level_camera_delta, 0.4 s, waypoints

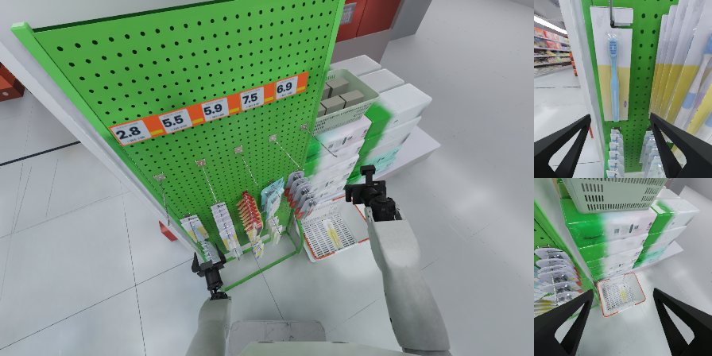R 359 703 443, 9 60 80, 98 -18 1, 89. L -259 953 269, -38 0 92, 92 1 38, 89. Base. Camera 1646, 0 83 56, 100 0 0

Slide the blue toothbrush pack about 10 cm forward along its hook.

R500500500500500500499 L460496553501500502500
